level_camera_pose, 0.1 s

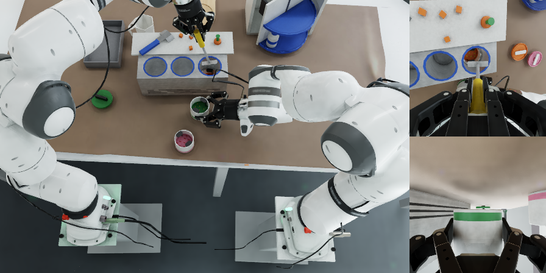R -10 1042 526, -89 41 22, -24 0 -97, 70. L -7 826 678, 26 96 -10, 96 -27 -6, 18. Camera 1094, 1 93 37, 100 -1 0
R497760381411541522476500403070 L498707419526596490596473494018

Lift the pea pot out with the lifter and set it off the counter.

R497762382411541522476500403030 L499708420526596490596473493000
